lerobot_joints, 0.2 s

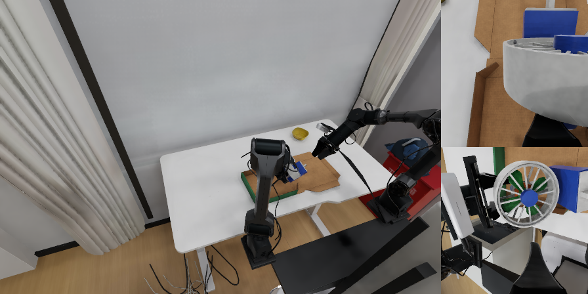R joints 16 86 -52 48 57 -11, 236 -80 238, -3 63 -77, 2 -77 -63, 46. L joints -27 101 -38 87 -29 -33, 263 53 136, 18 -66 -72, -98 -10 -16, 34. Camera -323 530 961, 70 -20 -69, -28 -96 -1
{"right_j1.pos": 15.6, "right_j2.pos": 86.2, "right_j3.pos": -52.1, "right_j4.pos": 47.6, "right_j5.pos": 56.7, "right_j6.pos": -10.7, "right_grip.pos": 46, "left_j1.pos": -26.6, "left_j2.pos": 100.8, "left_j3.pos": -38.0, "left_j4.pos": 86.6, "left_j5.pos": -29.0, "left_j6.pos": -32.8, "left_grip.pos": 34}

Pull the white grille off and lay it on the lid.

{"right_j1.pos": 15.6, "right_j2.pos": 86.2, "right_j3.pos": -52.1, "right_j4.pos": 47.6, "right_j5.pos": 56.7, "right_j6.pos": -10.7, "right_grip.pos": 46, "left_j1.pos": -29.8, "left_j2.pos": 105.8, "left_j3.pos": -43.7, "left_j4.pos": 93.4, "left_j5.pos": -38.9, "left_j6.pos": -45.6, "left_grip.pos": 20}
